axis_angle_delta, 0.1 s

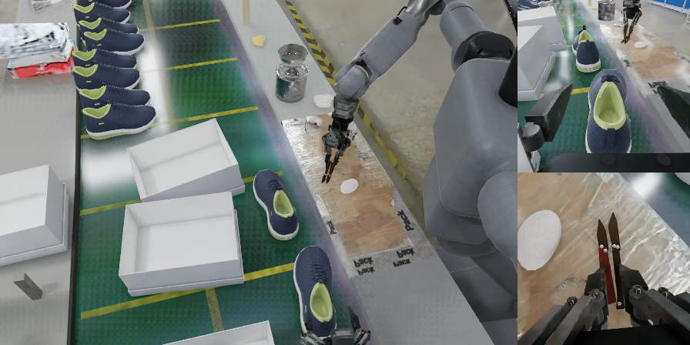R 309 -214 16, 6 37 -93, 99 -16 0, 17. L 282 324 152, 22 -93 -28, -97 -23 0, 88. Camera 367 700 1039, 13 -63 -76, -98 -20 0

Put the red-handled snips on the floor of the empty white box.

right position: -0.1 0.0 0.7; gripper: 0.0
left position: 0.0 0.0 0.0; gripper: 8.8
